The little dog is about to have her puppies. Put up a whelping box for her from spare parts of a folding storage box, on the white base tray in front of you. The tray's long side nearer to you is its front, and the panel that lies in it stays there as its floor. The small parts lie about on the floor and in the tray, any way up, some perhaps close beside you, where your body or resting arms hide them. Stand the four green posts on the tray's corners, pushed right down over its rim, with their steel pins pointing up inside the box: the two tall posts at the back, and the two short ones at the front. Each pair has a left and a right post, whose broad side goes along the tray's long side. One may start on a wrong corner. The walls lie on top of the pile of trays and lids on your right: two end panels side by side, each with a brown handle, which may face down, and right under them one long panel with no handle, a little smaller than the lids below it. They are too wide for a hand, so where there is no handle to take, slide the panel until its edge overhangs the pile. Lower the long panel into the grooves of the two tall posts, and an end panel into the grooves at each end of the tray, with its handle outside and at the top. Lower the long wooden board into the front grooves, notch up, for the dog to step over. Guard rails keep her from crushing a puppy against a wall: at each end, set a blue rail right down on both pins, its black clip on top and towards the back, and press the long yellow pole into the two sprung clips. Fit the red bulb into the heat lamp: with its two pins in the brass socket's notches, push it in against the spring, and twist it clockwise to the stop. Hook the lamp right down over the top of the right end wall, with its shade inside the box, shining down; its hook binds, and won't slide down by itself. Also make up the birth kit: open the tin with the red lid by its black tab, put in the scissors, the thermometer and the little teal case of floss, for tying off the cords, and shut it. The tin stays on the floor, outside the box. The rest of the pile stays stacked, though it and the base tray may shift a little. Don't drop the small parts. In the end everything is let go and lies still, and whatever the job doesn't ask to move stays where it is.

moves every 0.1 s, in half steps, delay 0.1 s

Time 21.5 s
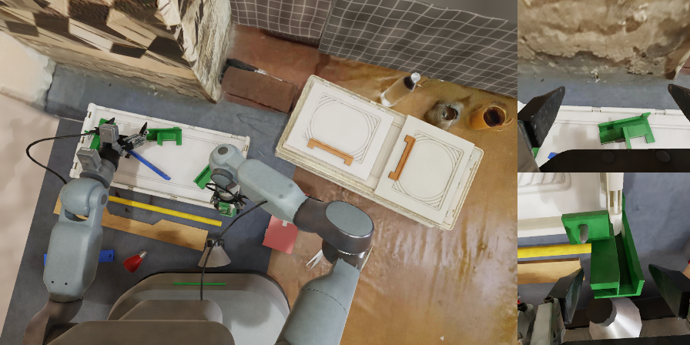C584 R470757242491587451598498479069e546655233 L398723317510556582599503487102e378682165

R500436539
R498462523
R494486506
R498498497
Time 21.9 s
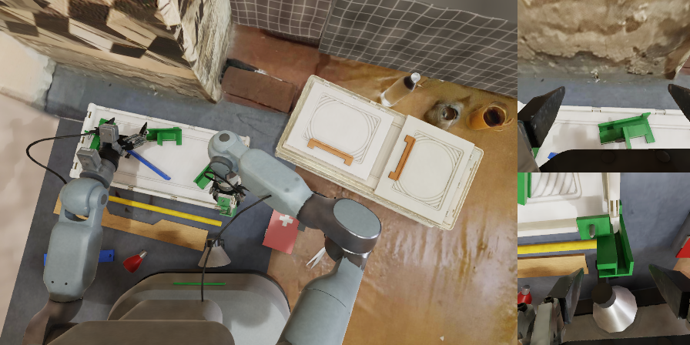C584 R471748248491587452598498478069e547652235 L398723317510556582599503487102e378682165

hold
hold
hold
L488508493497490488460
L477516487494480477460
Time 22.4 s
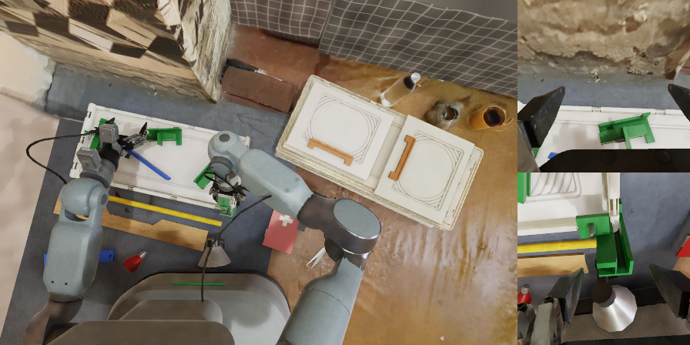C584 R471748248491587452598498478069e547652235 L397723317510556582599501488097e379682165

L466522482494476473471e515500483
L466522482494476473490e502498484
L463522481493476476500
L469522482494476473500
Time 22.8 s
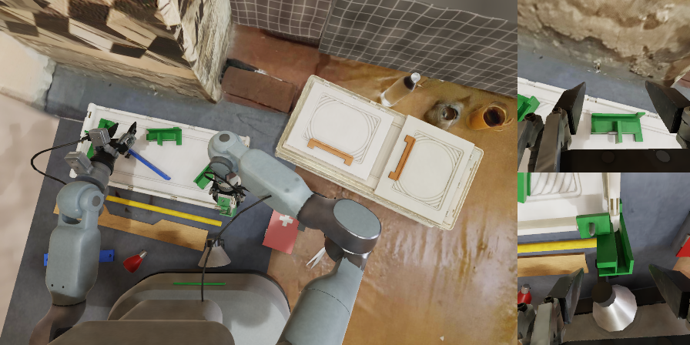C584 R471748248491587452598499478069e547652234 L392727314507558581598481504063e382683162

L466524482493476471500e511500491
L463524481491474472500e497498492
L463522481492476477500
L469522482494476473500
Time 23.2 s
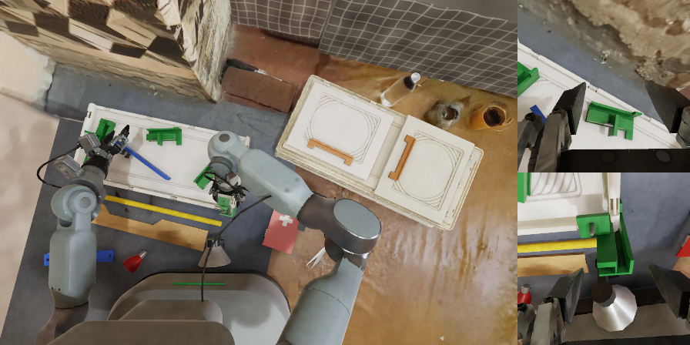C584 R471748248491587452598499478069e547652234 L386731311505561579590462523063e386683160

L468524481493476471500e509500492
L465524480492476474500e494498494
L463522481493476476500
L469522482494476473500
